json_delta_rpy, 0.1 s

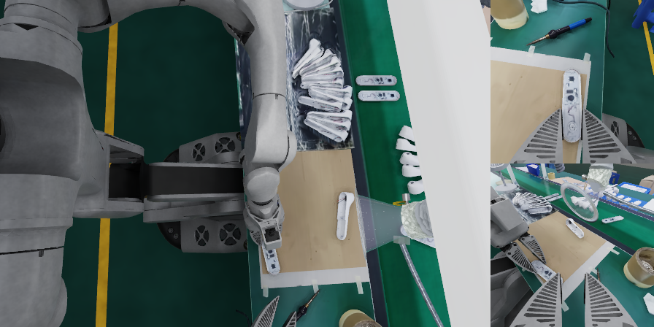R 204 -354 149, 50 50 -71, 71 -71 0, 42. L 189 -200 22, 8 -47 -88, -99 -16 0, 34. Base. Camera 130 -138 845, 1 20 -98, 100 -7 0

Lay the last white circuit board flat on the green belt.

{"left": {"grip": 0.24}}
